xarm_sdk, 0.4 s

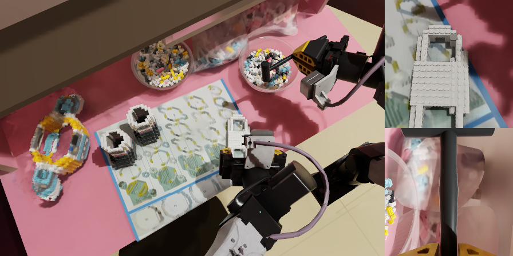R 291 -285 182, 81 44 -39, 39 10 92, 10. L 168 -96 87, 63 -38 -68, -50 -86 2, 87. Camera 123 84 728, 25 -14 -96, -50 -87 0
right.set_servo_cartesian([290.9, -285.4, 182.0, 113.0, -5.2, 116.2])
right.set_gripper_position(87)
left.set_servo_cartesian([168.3, -95.6, 86.7, 178.7, -47.2, -29.3])
left.set_gripper_position(783)

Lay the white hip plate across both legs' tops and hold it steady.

right.set_gripper_position(0)
left.set_servo_cartesian([186.2, -96.8, 47.1, 180.8, -45.4, -31.7])
left.set_gripper_position(787)
